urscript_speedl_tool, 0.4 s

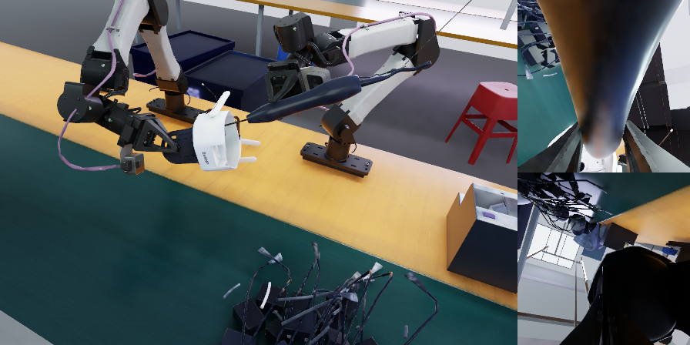R -152 397 626, 91 29 -30, 18 38 91, 3. L 57 304 649, -30 23 -92, -38 -92 -10, 34. Camera 580, 4 58 81, 100 -7 0

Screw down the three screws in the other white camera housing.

speedl(in_tool([0.000, 0.000, 0.000, 0.00, 0.00, 0.00]), a=5) # right
rq_move(255) # right
speedl(in_tool([0.000, -0.002, 0.000, -0.01, 0.00, 0.00]), a=5) # left
rq_move(255) # left
